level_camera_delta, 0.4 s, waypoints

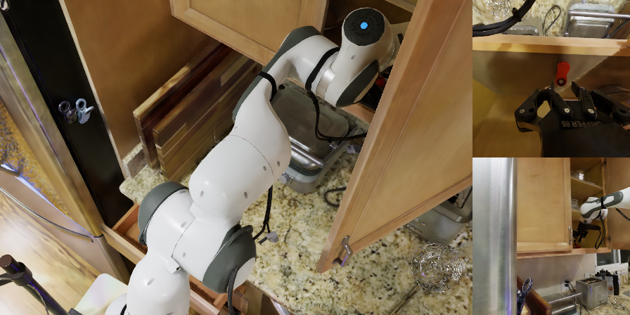R 331 913 809, 33 84 44, -81 1 59, 46. Camera 1480, 0 85 53, 100 0 0

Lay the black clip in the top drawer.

R399476403499495504501
